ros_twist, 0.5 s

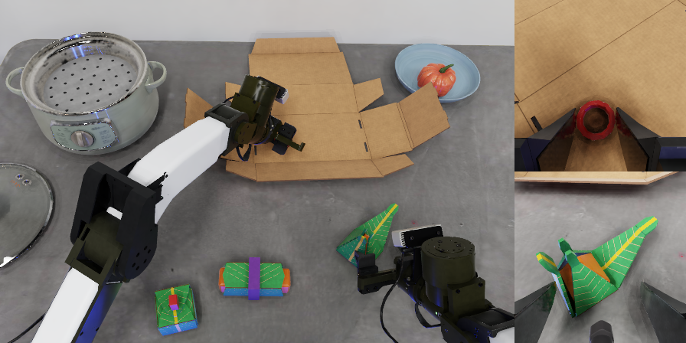R 293 -211 33, 71 26 -65, 24 -96 -13, 81. L 571 -45 15, 54 -37 -75, -57 -82 0, 35. Camera 1 9 689, 57 -1 -82, -1 -100 1

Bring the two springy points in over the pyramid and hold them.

right_twist: {linear: {x: 0.015, y: -0.006, z: -0.014}, angular: {x: 0.23, y: 0.01, z: 0.31}}
right_gripper: {position: 0.087}
left_twist: {linear: {x: -0.001, y: -0.001, z: 0.000}, angular: {x: 0.00, y: 0.00, z: 0.00}}
left_gripper: {position: 0.000}
